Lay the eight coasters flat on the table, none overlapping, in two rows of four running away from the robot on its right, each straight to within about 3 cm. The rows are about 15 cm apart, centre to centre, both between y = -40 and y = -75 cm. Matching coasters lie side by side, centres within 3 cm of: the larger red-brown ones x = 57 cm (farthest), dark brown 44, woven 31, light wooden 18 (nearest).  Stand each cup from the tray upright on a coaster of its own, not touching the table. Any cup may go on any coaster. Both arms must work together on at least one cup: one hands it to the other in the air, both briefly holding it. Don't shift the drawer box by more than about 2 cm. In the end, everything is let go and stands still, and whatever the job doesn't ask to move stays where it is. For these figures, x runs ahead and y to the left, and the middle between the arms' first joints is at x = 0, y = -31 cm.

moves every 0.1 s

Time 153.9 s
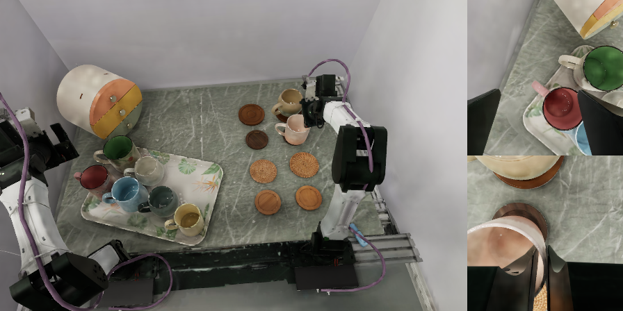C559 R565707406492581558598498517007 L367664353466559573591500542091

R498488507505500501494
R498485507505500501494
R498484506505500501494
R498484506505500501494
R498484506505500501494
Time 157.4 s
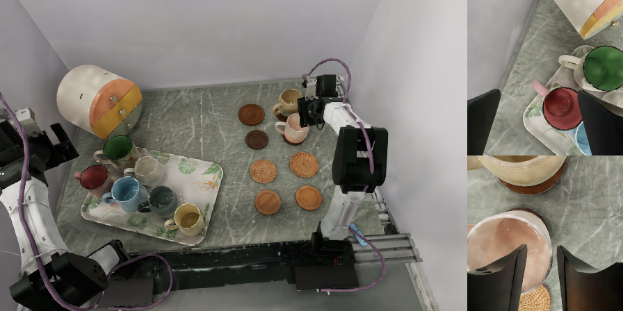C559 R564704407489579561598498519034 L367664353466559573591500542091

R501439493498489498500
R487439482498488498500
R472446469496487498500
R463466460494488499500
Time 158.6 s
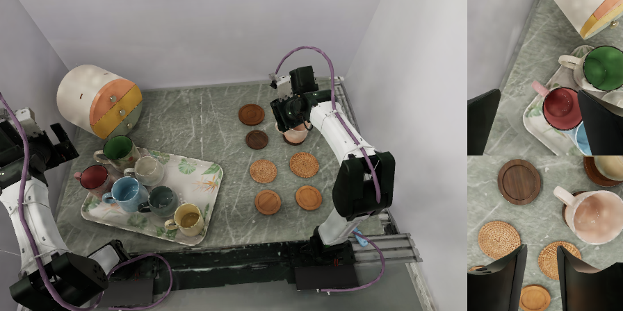C559 R537684388474581553588497548034 L367664353466559573591500542091

R476499472496497498500
R471501467495496497500
R476500472496497498500
R478499472496497498500
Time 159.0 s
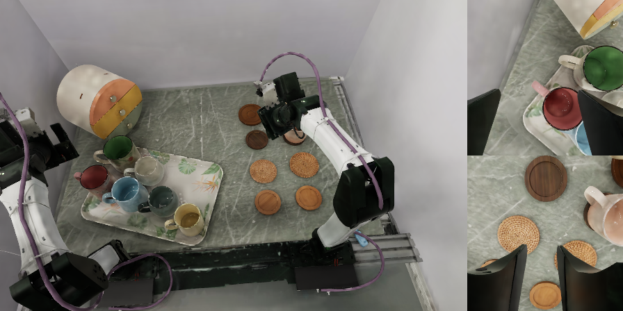C559 R527684381470582550583497555034 L367664353466559573591500542091

R479500472496498497500
R473501468495497497500
R478501472496497497500
R479501472496497497500
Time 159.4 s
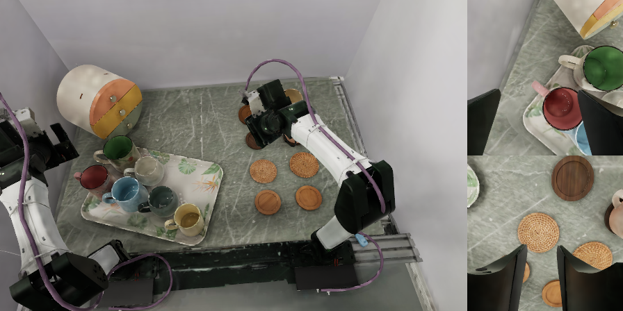C559 R517684373467583546579497561034 L367664353466559573591500542091

R481501472496498497500
R475501470496497496500
R479501473496498497500
R480501473496498497500
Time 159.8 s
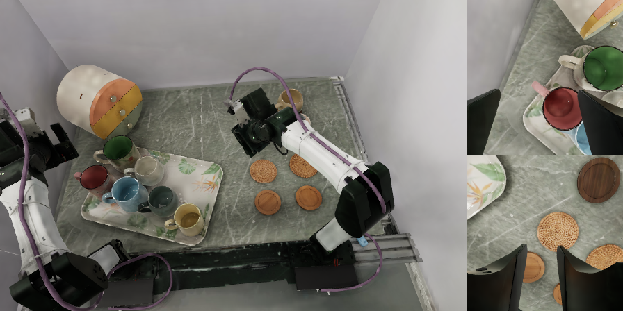C559 R507684365465584542575498567034 L367664353466559573591500542091

R481500475496499496500
R476500472496497496500
R480499476497497496500
R479498479498498497500
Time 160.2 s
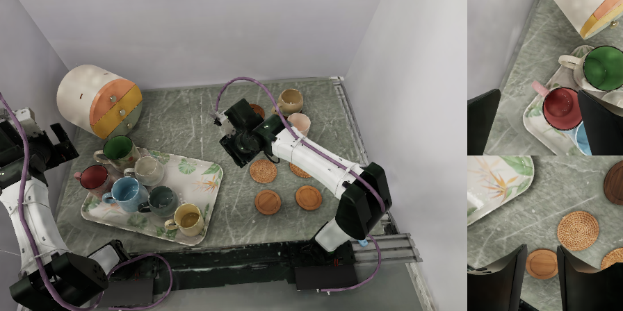C559 R499685356463585537570499572034 L367664353466559573591500542091

R477497481498499497500
R471497478498497496500
R475498482498498496500
R477502482497498495505
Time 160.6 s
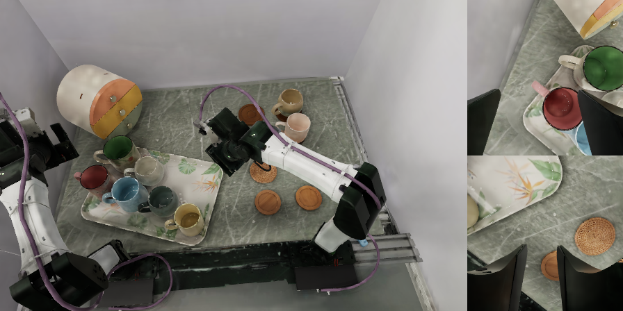C559 R489683349460585535565499576035 L367664353466559573591500542091

R478503482497499495505
R472502479497497495500
R477502482497497495500
R477502482497498495500
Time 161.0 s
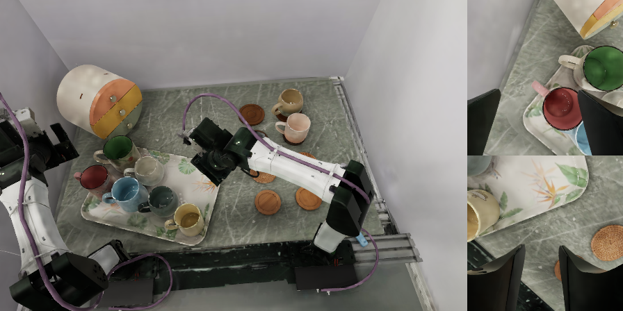C559 R480683342459586530559500580039 L367664353466559573591500542091

R477503482498498494500
R471503479498497494500
R477504482498497495500
R479507483498497495500
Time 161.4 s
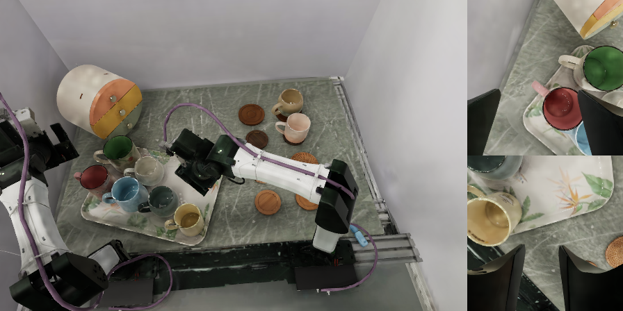C559 R470683334458587526554500584039 L367664353466559573591500542091

R483509486498498494500
R479509485498497495500
R480509485498496495500
R487513489498495495500
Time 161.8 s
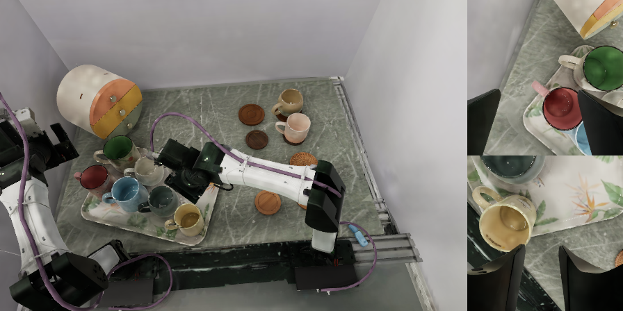C559 R464686329458588523549501587039 L367664353466559573591500542091

R493514494498495495500
R495514496498495495500
R495514496498494496500
R494513496498493496500
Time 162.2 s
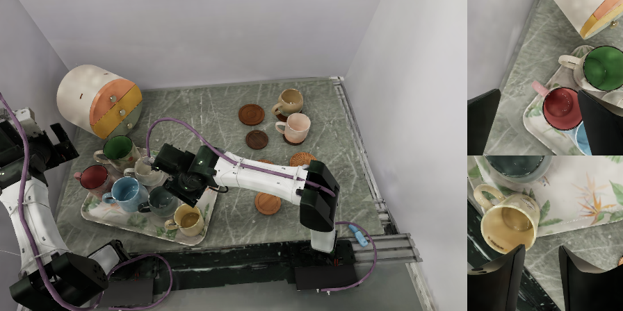C559 R462689327460589520546501589039 L367664353466559573591500542091

R493512497499493497500
R493512497499493497500
R492512497499493497500
R493510498499494498500
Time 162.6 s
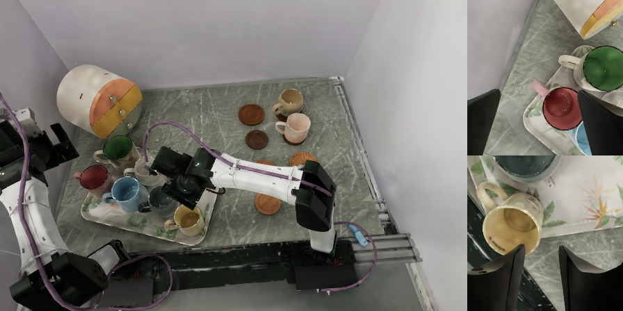C559 R461691326460590517542501591039 L367664353466559573591500542091

R495508499499495498500
R496505501500496498500
R497504501500497498500
R498505502
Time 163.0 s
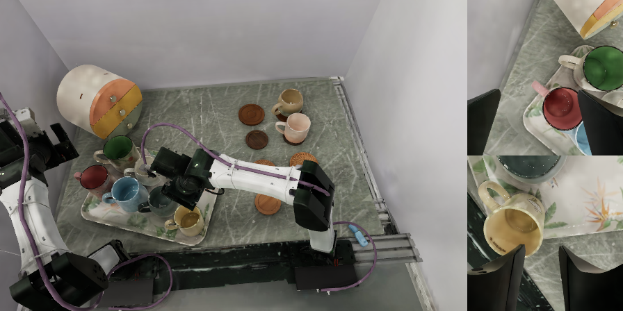C559 R461692326460590516540502592039 L367664353466559573591500542091

R498505502
R498504501
hold
hold
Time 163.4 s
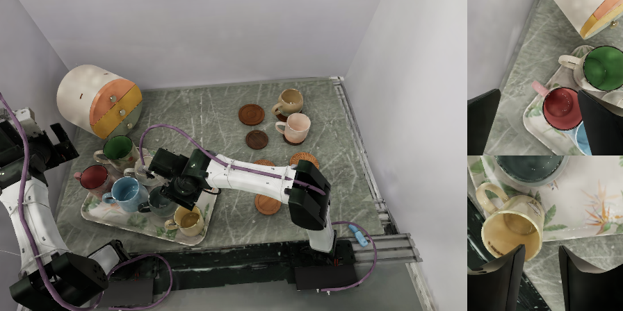C559 R460693326461591515538501592039 L367664353466559573591500542091

R501498500
R502499499
R503500499
R503501499
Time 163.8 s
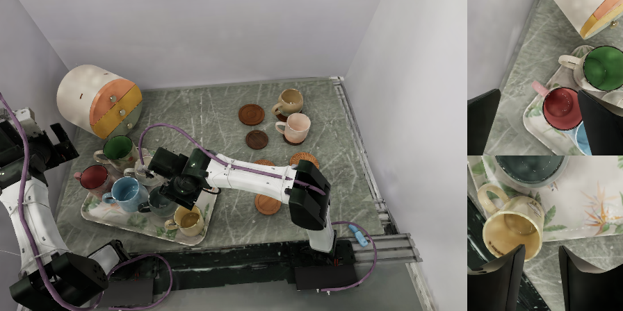C559 R459693326460591515538501593039 L367664353466559573591500542091

R503501499
R502501499
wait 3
R501507499
R500515497
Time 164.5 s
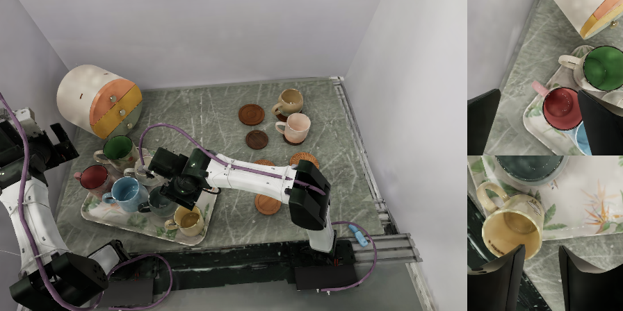C559 R460693326461591515538501593039 L367664353466559573591500542091

R500525497
R498531498
R495533501
R492533503501501504500
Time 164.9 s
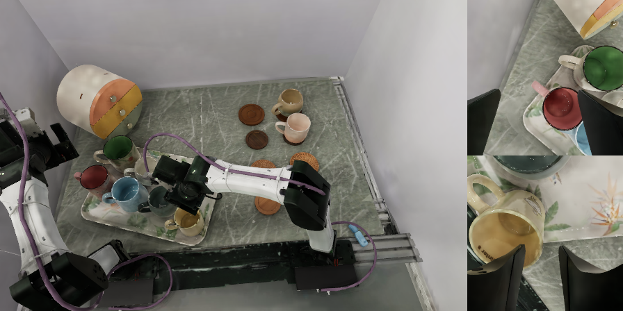C559 R462701325464592514537501593039 L367664353466559573591500542091

R491525503501501504500
R492517503501501503500
R492508503501501503461
R493504502501501503461
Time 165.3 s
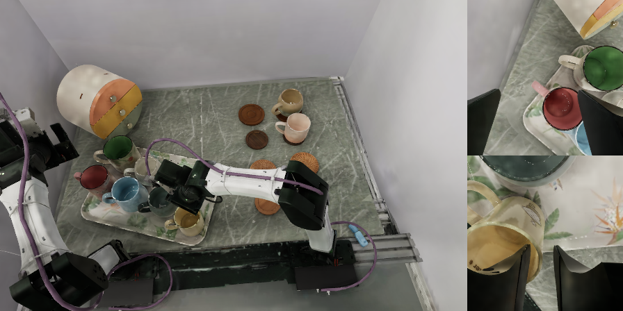C559 R461705325462592514537501593016 L367664353466559573591500542091

R496504501501501502474
R497504501501501502495
R497504501501501502495
R497504501500501502495
R497487501
R497470500
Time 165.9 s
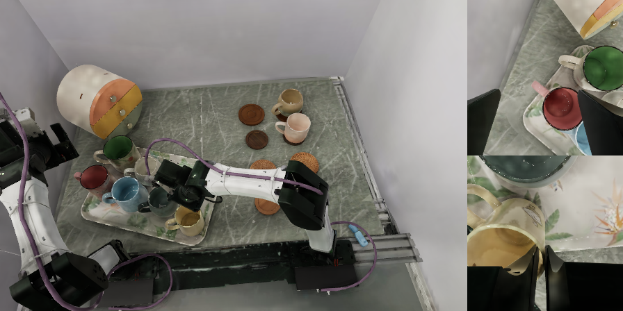C559 R461705325462592514537501593006 L367664353466559573591500542091

R499450502501506502495
R500432503501511502495
R512437508501515503495
R529451511501517502495
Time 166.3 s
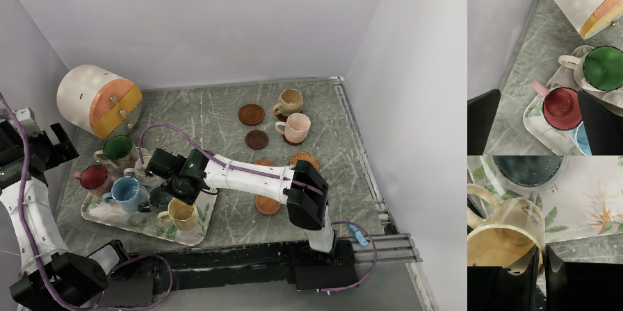C559 R459692326461591517543502590006 L367664353466559573591500542091

R546467513500517499495
R556473517500517499495
R556474522502516502495
R554476523503515503495
